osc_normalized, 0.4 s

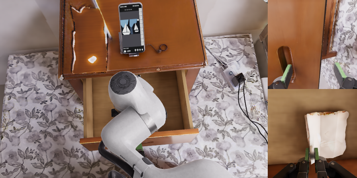R 395 30 356, -2 -1 -100, 5 -100 1, 9. L 285 4 305, 92 19 -34, -34 -7 -94, 86. Camera 147 -17 1348, 34 4 -94, -1 -100 -4

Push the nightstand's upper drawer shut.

[0.000, 0.036, -0.069, 0.000, 0.000, 0.000, 0.99, 0.000, -0.002, 0.000, 0.000, 0.000, 0.000, -1.00]
